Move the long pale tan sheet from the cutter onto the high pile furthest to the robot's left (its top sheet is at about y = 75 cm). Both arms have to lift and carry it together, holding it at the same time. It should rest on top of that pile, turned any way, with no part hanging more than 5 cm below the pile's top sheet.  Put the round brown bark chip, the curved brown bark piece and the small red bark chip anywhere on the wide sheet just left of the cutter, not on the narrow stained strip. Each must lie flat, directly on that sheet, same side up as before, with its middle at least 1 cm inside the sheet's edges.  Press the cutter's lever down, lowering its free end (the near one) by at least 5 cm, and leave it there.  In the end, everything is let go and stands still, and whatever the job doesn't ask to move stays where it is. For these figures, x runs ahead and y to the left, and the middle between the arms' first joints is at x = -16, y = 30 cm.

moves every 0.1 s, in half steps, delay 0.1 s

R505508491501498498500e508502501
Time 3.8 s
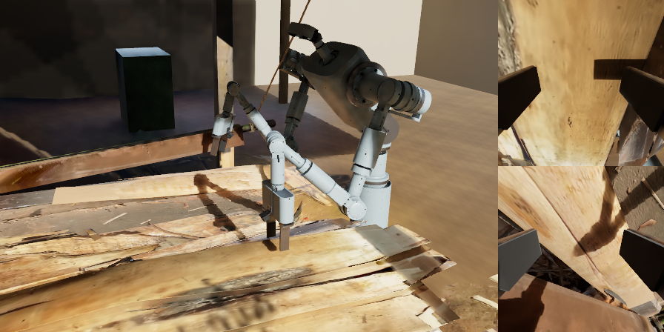C521 R461689795477597496466488407088e535681792 L519696592502600499463502593088e580674610

R523524470504494495500e530508506 L496498501
R547550438509488493500e560514511 L496498501
R576572410511480487500e586516516
R608586392509476482500e598512516
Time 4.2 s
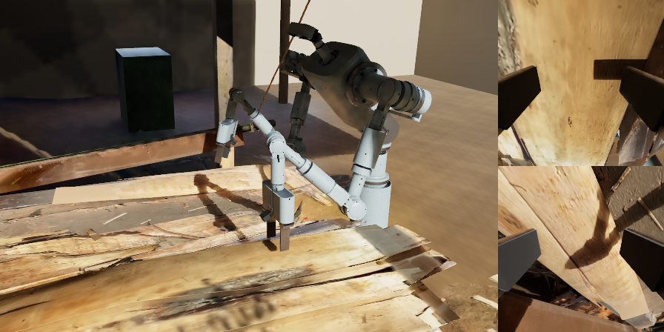C521 R474702778484599499477496403088e549682794 L519696592502600499463502593088e580674610

R635588384506476483500e608506517
R650582388504478482500e607500517
R649568402502480482500e593494512
R629550425501484485500e573492509
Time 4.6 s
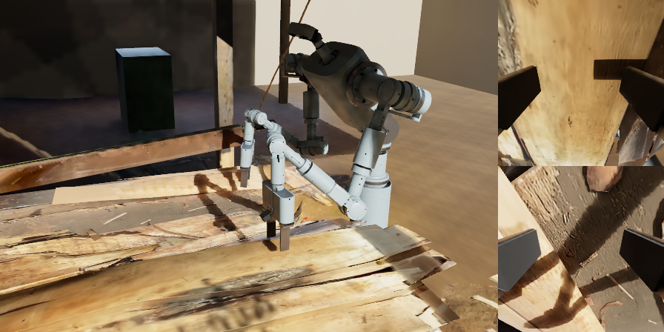C521 R505718755497600499493499400088e567683797 L519696592502600499463502593088e580674610

R581526459501490492500e543494505
R527508489e515498501
hold
R496498505
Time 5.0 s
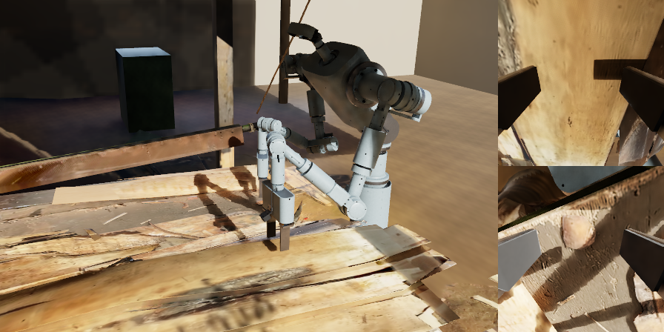C521 R513721750500600499497499400088e574682798 L519696592502600499463502593088e580674610

R496498505
R497498503
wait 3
R497510501500504500494
R496518501500508500494
R497520501501508498500e477510530
R498512499e463514538
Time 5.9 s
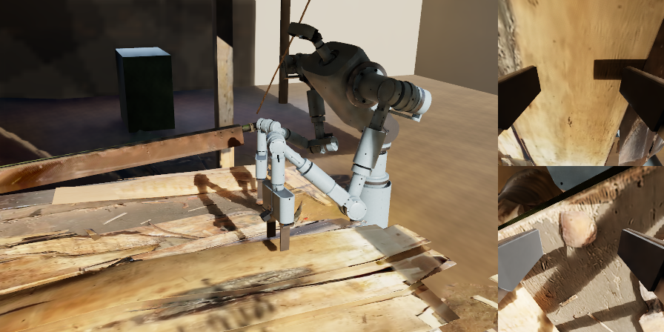C521 R512723750501600499491499400083e573682799 L519696592502600499463502593088e580674610

R495510502502502501491
R497514501499504502492
R498514499e478508532
R499512502501502498500e466508535
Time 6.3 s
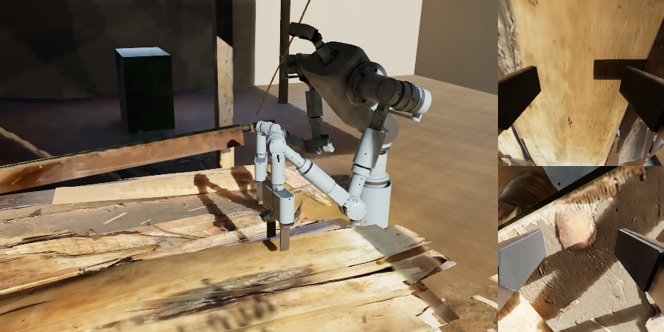C521 R511726751501600499489499401076e569684805 L519696592502600499463502593088e580674610

R494512504502502501500
R497512501
R499510502500502500500e480504520
R500508500500504500500e474504525
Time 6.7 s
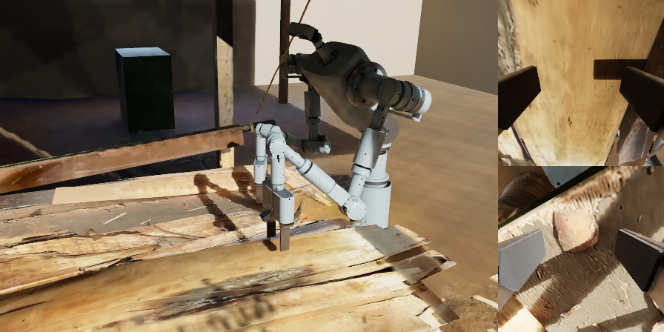C521 R511729750501600499487499401076e565685808 L519696592502600499463502593088e580674610

R497508501
R497506501
R499504502
R500506500e481502517
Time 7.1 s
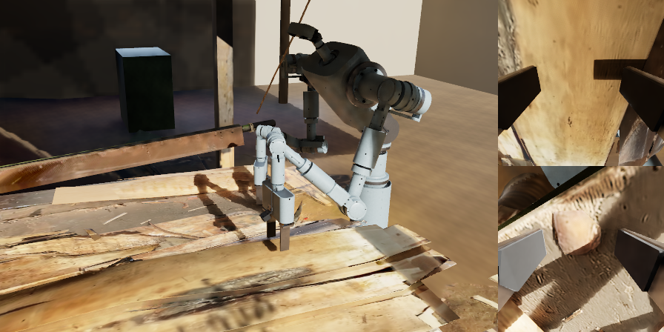C521 R511730750501600499486499401076e562685812 L519696592502600499463502593088e580674610

R500506500e476502519
R497504501
R500504500
R500506500
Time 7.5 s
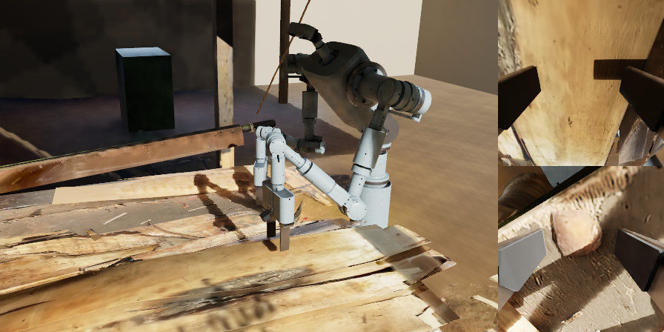C521 R511731750500600499487499401076e560685814 L519696592502600499463502593088e580674610

R500506500
R500504500e483500513
R502504501e482500515
R499504502
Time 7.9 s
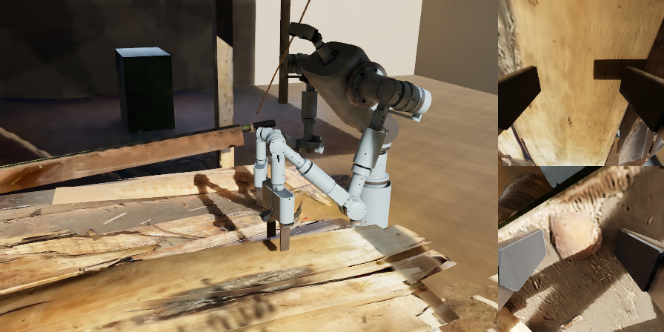C521 R511732751501600499487499401076e559686815 L519696592502600499463502593088e580674610

R499504502
R499504502
R500504500
hold
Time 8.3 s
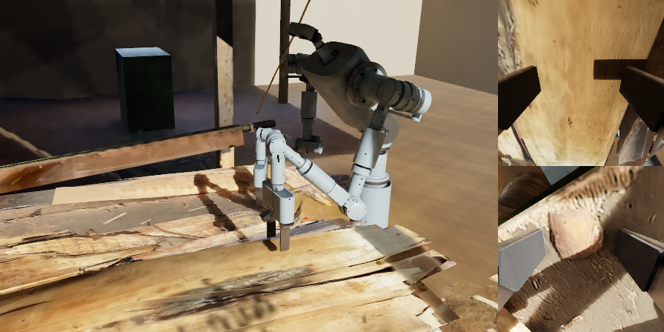C521 R510733751500600499487499401076e558686817 L519696592502600499463502593088e580674610

Re490500505
Re490500505
hold
hold
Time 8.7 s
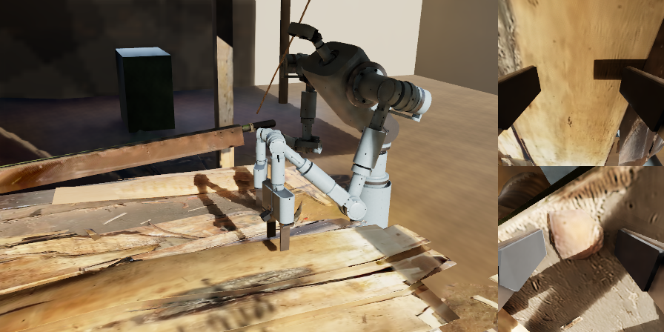C521 R511733751500600499486499401076e558686817 L519696592502600499463502593088e580674610

hold
R500504500
R500506500
hold
hold
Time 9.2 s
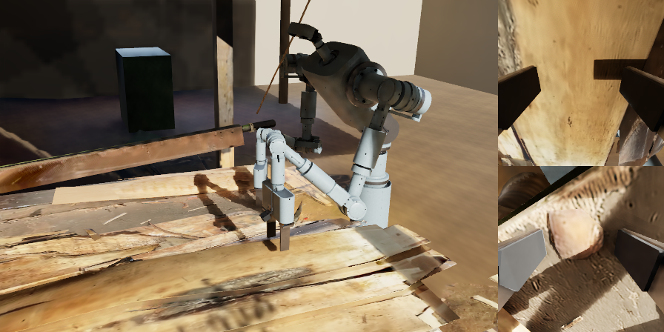C521 R510733751500600499486499401076e557686817 L519696592502600499463502593088e580674610

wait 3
R500500500
R500498500
R500500500500500500495
R500500500500500500495
R500500500500500500493
R501500498500500500493
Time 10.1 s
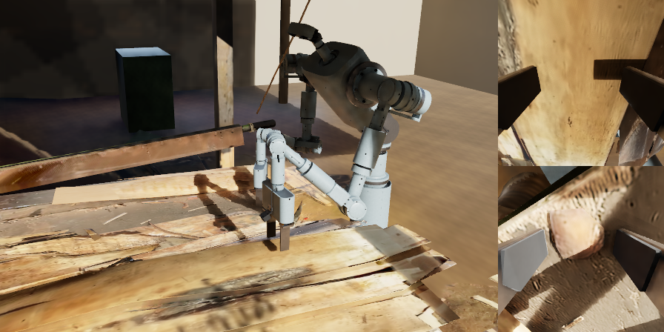C521 R510733751500600499485499401069e557686817 L519696592502600499463502593088e580674610

R498500499500500500493
R500500500500500500493
R498498499500500500493
R499498502500500500493
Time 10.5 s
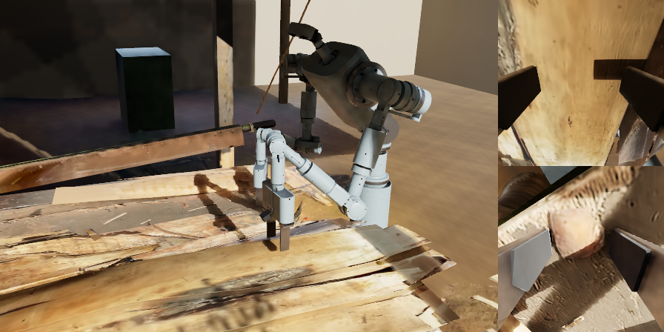C521 R510733751500600499485499401060e557686817 L519696592502600499463502593088e580674610

R500500500500500500493
R500500500500500500493
R500500500500500500493
R500500500500498500493
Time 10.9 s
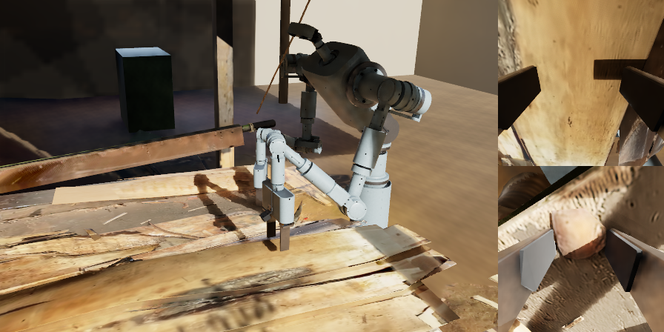C521 R510733751500600499485499401054e557686817 L519696592502600499463502593088e580674610

R500500500500500500495
R500500500500500500495
R500500500500500500506
hold
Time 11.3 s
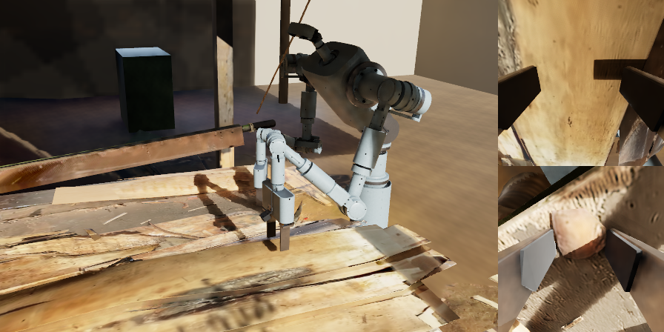C521 R510733751500600499486499401054e557686817 L519696592502600499463502593088e580674610

R501494498
R501488498
R503484491
R505480480
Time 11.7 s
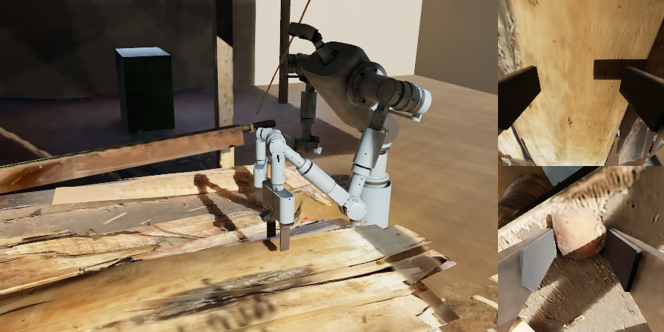C521 R511731751501600500486500401054e557686816 L519696592502600499463502593088e580674610

R507482481e483500488
R505482485e482500491
R502478488
R503474486
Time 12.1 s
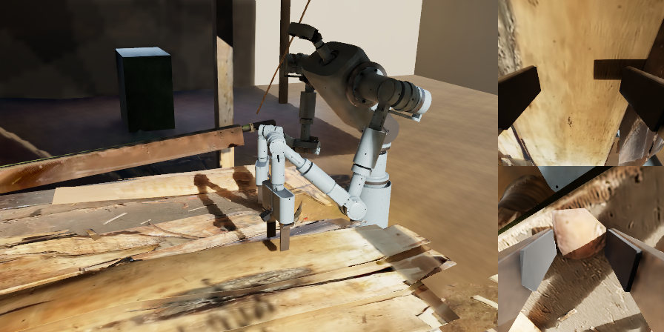C521 R512726747501600500486500401054e555685813 L519696592502600499463502593088e580674610

R501482490
R499494496
Re490500505
Re492500506
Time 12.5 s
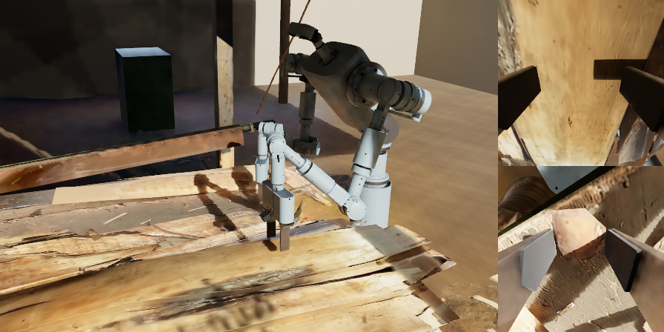C521 R513724745501600499486499401054e554685811 L519696592502600499463502593088e580674610

hold
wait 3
R495502483e489498488
R480506436e468494453
R466506388e444484414
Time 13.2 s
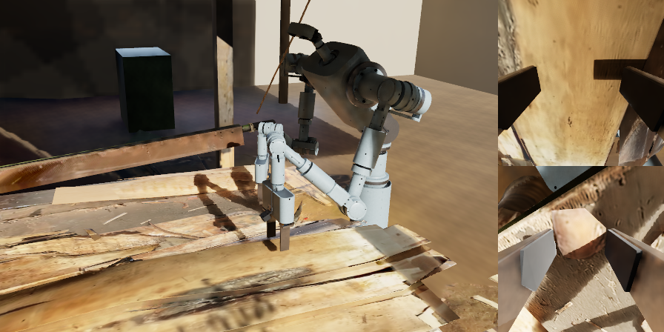C521 R511725740501600500485500401054e549684806 L519696592502600499463502593088e580674610

R459498360e432472393
R460490361e433462391
R468486382e446460407
R479486427e466472441
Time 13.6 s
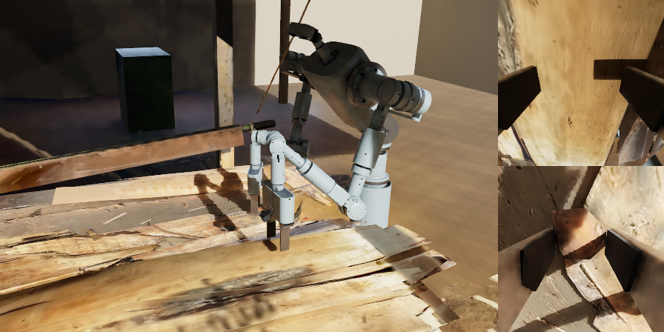C521 R502724710500600499486499401054e538678787 L519696592502600499463502593088e580674610

R493492472e487488476
R498498495
hold
hold
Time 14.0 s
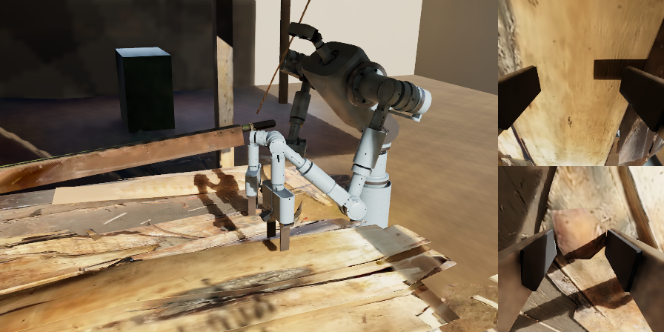C521 R502723707500600499486499401054e535676782 L519696592502600499463502593088e580674610

hold
R500512500
R500522500
R501514503
R501512503e483500513
R500516500e478500515
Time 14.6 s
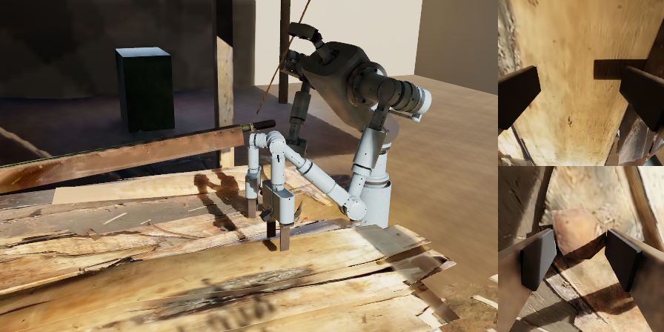C521 R503727708501600499486499401054e535677783 L519696592502600499463502593088e580674610

R497510501
R497508501
R500510500
R500506500
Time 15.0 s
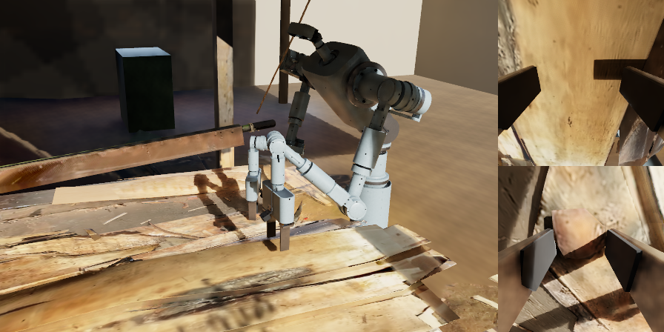C521 R502729708500600499486499401054e533677785 L519696592502600499463502593088e580674610

Re490498503
R500500500500500500515
R497498501500500500515
hold
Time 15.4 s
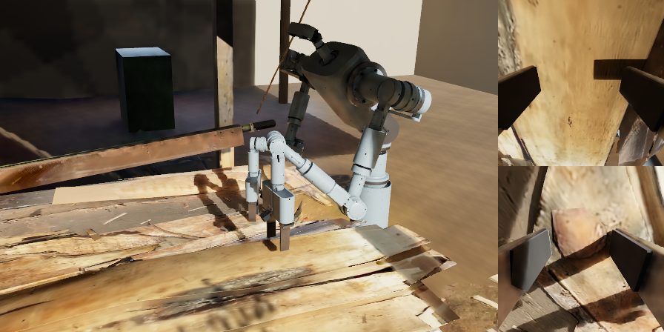C521 R502730708501600500486500401069e532677786 L519696592502600499463502593088e580674610

hold
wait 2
R500494500
R500488500
R501480498
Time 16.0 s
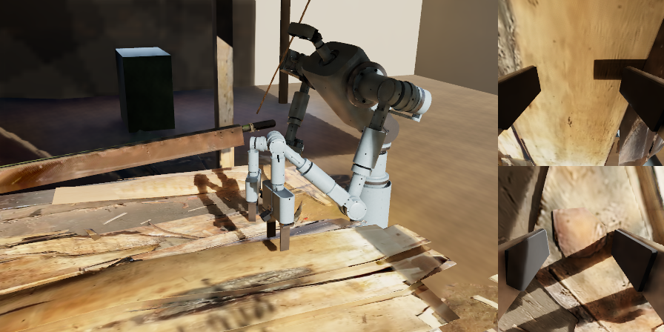C521 R502728708501600500486500401069e532676785 L519696592502600499463502593088e580674610

R501474498
R501472498
R500472500
R498484499e485496501
